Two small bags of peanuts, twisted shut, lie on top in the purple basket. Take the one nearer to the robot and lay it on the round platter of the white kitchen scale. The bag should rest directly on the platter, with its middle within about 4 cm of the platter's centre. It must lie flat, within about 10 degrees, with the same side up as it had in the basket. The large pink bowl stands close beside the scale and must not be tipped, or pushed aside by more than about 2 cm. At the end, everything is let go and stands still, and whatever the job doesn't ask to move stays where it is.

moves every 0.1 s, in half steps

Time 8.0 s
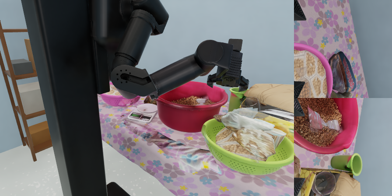C522 R587569445531557576592503460103e484548392 L429569602572561533541501409104e378549499

L505508488500512506484
L509516476502524510484
L511530461502540518487
L512540451502550524494e435450527
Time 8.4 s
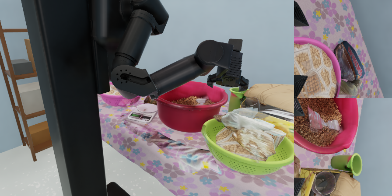C522 R587569445531557576592503460103e484548392 L431572596573566519520507402088e372545501

L513542447501554525500e432444535
L512544443500554527500
L515542446502554527500
L516540447502556524500
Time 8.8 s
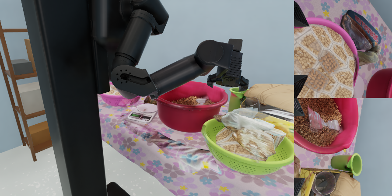C522 R587569445531557576592503460103e484548392 L435580585562578494480509402088e362536510

L515540446502556524500
L514540450504554525500
L515538448502554524500e471450579
L515538448501554525500e475446589
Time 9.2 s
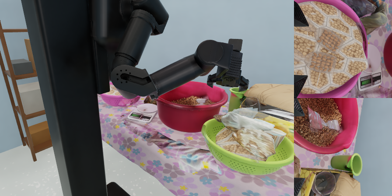C522 R587569445531557576592503460103e484548392 L438588575543587477444505417088e357529522

L507532457502542521500
L507520469501530514500
L504510484499516507500
L501502496500506503500e496488516
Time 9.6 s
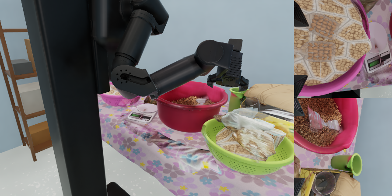C522 R587569445531557576592503460103e484548392 L439591570530591470430500429088e356525531

hold
hold
hold
hold
hold
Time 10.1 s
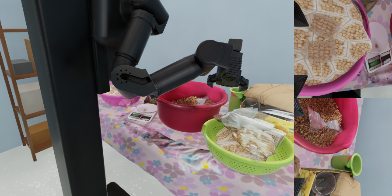C522 R587569445531557576592503460103e484548392 L439591570530591471430500429088e356524532

L504514496500502500475
L505530491500502500475
L509556484500504500480
L515576478500506500492
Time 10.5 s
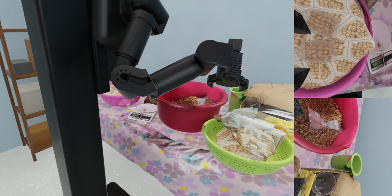C522 R587569445531557576592503460103e484548392 L441599568530591471429501430064e356524533

L515566478
L513548482
L511532491
L507524493
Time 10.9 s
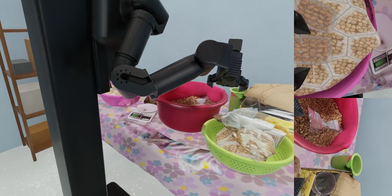C522 R587569445531557576592503460103e484548392 L443608565529591470428500431063e358526535

L504512498
L503504500
hold
hold
hold
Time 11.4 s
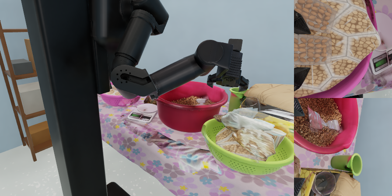C522 R587569445531557576592503460103e484548392 L444609565529591470427500431063e358527535

L499500501500500500480
L500500500500500500480
L500500500500500500484
L500500500500500500492
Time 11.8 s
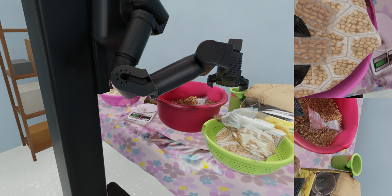C522 R587569445531557576592503460103e484548392 L444609565529591470428500431051e358527535

L500500500500500500492
L500500500500500500492
L500488500
L499478501
L501458499
L503444497
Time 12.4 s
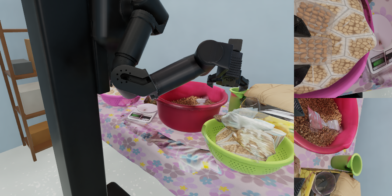C522 R587569445531557576592503460103e484548392 L444603565529591470428500431051e358526535

L532450483
L557462468
L588478446500500497490
L607488438
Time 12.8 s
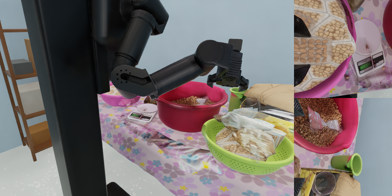C522 R587569445531557576592503460103e484548392 L456598558529591470430499429050e361529539

L617492429500500497490
L622492433
L625490433501500496490
L629488434501498496490
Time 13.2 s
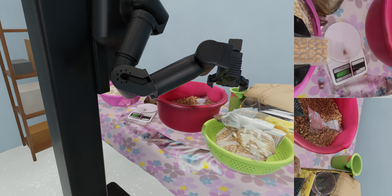C522 R587569445531557576592503460103e484548392 L477599544529591471432498427050e377540548

L629494431500500494490
L626502434500500494504
L604514444
L586518451498502496490
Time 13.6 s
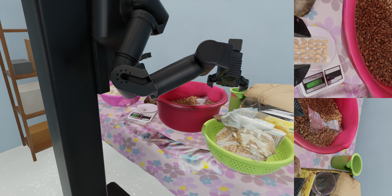C522 R587569445531557576592503460103e484548392 L498602532531591472432500426050e399552549

L555516470
L536510479
L517504491501500499504
L506500497
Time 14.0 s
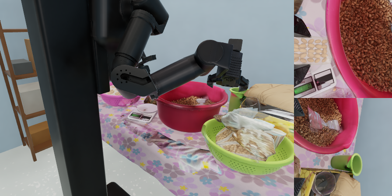C522 R587569445531557576592503460103e484548392 L504604529531591472432500426050e405555548

L501498499500500500490
hold
hold
L501498499500500500504
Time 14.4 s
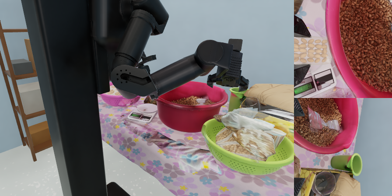C522 R587569445531557576592503460103e484548392 L504604529531591472432500426050e406555548

hold
L500500500500500500490
hold
hold
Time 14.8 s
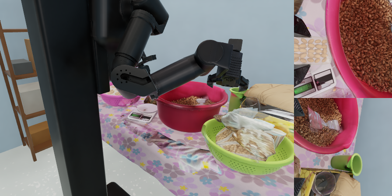C522 R587569445531557576592503460103e484548392 L504604529531591472432501426050e406555548

L500512500500500500504
L500526500
L497556500499500501490
L496578499
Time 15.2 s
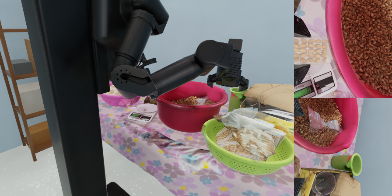C522 R587569445531557576592503460103e484548392 L505611529532591472432502427050e404556545

L487588502
L482588502499498501504
L482570505
L485554502497500503490
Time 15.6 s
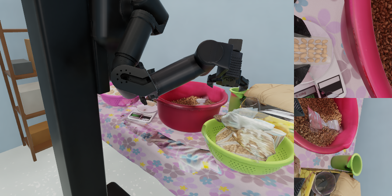C522 R587569445531557576592503460103e484548392 L503625530532590472432501427050e401557540

L493534502
L496524502
L499512499501498501504
L499506499
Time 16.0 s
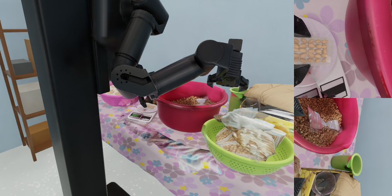C522 R587569445531557576592503460103e484548392 L503629530531591472432501426050e401557540

L499502499500500500490
hold
L499502499500500500525
L497502500500500500525
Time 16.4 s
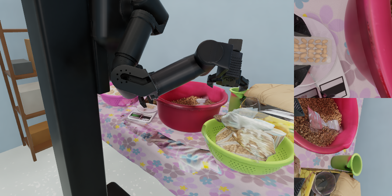C522 R587569445531557576592503460103e484548392 L503629530532591472432501426060e401557539

L497490500500500500520
L499478501500500500507
L501448501
L503424503
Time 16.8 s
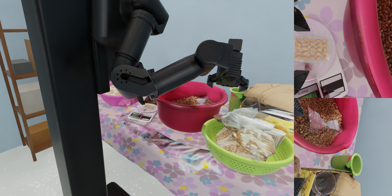C522 R587569445531557576592503460103e484548392 L502623530531591471433500426073e400556541

L495400509
L482392519
L476404526
L474420528
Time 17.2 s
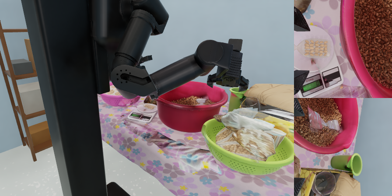C522 R587569445531557576592503460103e484548392 L497603533531591471432500426073e398553547

L480450519
L488468516
L493486507
L499494504
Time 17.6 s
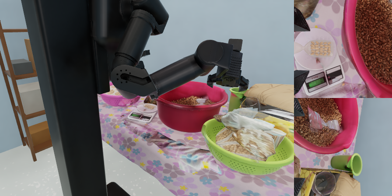C522 R587569445531557576592503460103e484548392 L495598535531591472432501426073e396551549

hold
hold
hold
hold
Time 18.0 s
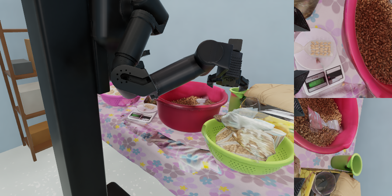C522 R587569445531557576592503460103e484548392 L495598535532591472432501426073e396551549

hold
hold
hold
hold
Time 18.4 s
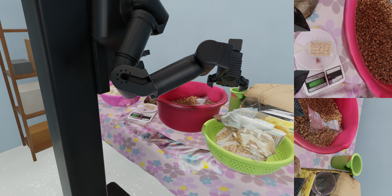C522 R587569445531557576592503460103e484548392 L495597535532591472432501426073e396551549

hold
hold
hold
hold
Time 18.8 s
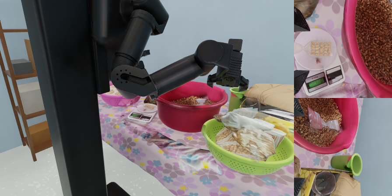C522 R587569445531557576592503460103e484548392 L495597535532591472432501426073e396551549

done
